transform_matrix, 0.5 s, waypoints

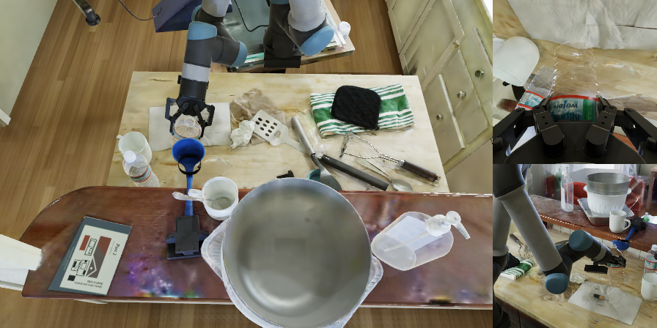R 480 -304 121, 72 -19 -67, -1 96 -28, 68. Camera 989 -115 935, -45 -1 -89, -2 100 0
matrix: -0.691 -0.011 0.723 0.480 -0.211 0.959 -0.187 -0.304 -0.691 -0.282 -0.665 0.121; gripper: 0.068

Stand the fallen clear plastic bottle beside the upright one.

matrix: -0.546 0.225 0.807 0.462 0.102 0.974 -0.202 -0.358 -0.832 -0.028 -0.554 0.120; gripper: 0.028
